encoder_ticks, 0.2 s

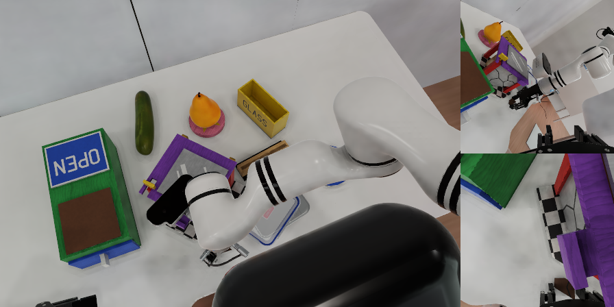R joints 79 123 -152 -62 -114 -70 236, 222 30 15, 0 0 -100, 48 -88 0, 41. L joints -4 -77 93 54 58 110 -122, 178 241 224, -5 -93 -37, -51 -29 81, 42. Camera 99 56 767, 38 -15 -91, -36 -93 0
2941,3445,318,1343,755,1252,4735,41,2003,1173,3104,2664,2711,3300,661,42

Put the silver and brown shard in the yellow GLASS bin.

2940,3446,316,1347,756,1257,4732,42,2003,1173,3104,2664,2711,3300,661,43
